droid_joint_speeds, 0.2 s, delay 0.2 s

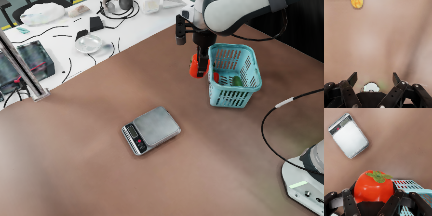R joints 2 -5 4 -134 0 128 -40, 483 -475 223, -2 -1 -100, 70 -71 -1, 81. L joints -4 -5 5 -94 -1 83 -9, 496 547 479, -10 -2 -99, 19 -98 0, 88. Camera 149 2 739, 45 -40 -80, -66 -75 0

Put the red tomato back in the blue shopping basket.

[-0.26, 0.07, -0.32, 0.03, -0.05, 0.01, -0.41, 0.53, 0.00, 0.00, 0.00, 0.00, 0.00, 0.00, 0.00, 0.00]
